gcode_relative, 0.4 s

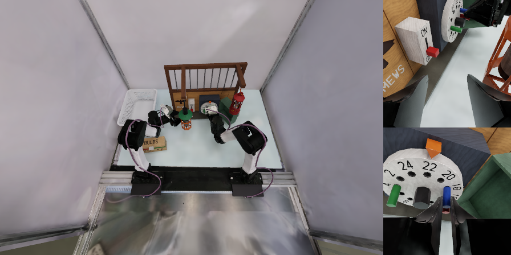R 437 -128 139, 100 2 -3, 3 -94 33, 11. L 391 106 141, 45 -89 1, -89 -45 -1, 60. Camera -180 7 961, 50 2 -86, 1 -100 -2

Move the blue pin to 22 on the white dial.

T1 G91 G1 X-13.1 Y-1.3 Z-0.7 A0.0 B0.0 C0.0 S0.0
T2 G91 G1 X0.0 Y0.0 Z0.0 A0.0 B0.0 C0.0 S60.0
